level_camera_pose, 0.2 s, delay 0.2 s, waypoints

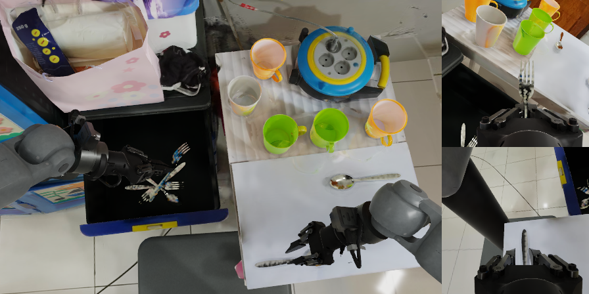R 156 1031 22, -52 81 -27, -13 24 96, 25. L -118 994 218, 74 67 6, 45 -42 -79, 6. Camera 1373, 0 97 26, 100 0 0
R539758256448581473487524596025 L471749304574567506545458421006

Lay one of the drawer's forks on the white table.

R537749264422560483506536593026 L497735296592538506531435430000
